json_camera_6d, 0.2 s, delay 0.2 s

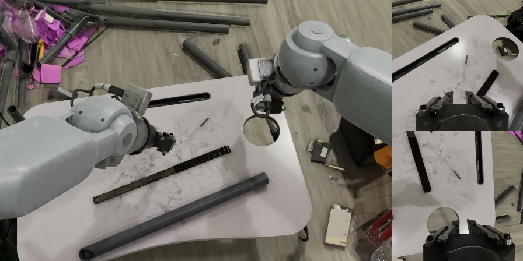R 126 -56 1060, -17 20 96, -13 -97 18, 15. L -57 20 1039, 29 8 95, 88 36 -30, 21. Camera 981, 0 -49 -87
{"right": {"position": [0.126, -0.056, 1.060], "rotation": [-0.976, 0.099, -0.195, -0.135, -0.974, 0.181], "gripper": 0.015}, "left": {"position": [-0.057, 0.020, 1.039], "rotation": [0.371, -0.928, -0.031, 0.883, 0.363, -0.296], "gripper": 0.021}}

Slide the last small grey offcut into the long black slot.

{"right": {"position": [0.191, -0.043, 1.020], "rotation": [-0.976, 0.112, -0.189, -0.159, -0.953, 0.257], "gripper": 0.019}, "left": {"position": [-0.003, -0.010, 1.093], "rotation": [0.574, -0.810, -0.118, 0.749, 0.578, -0.325], "gripper": 0.016}}
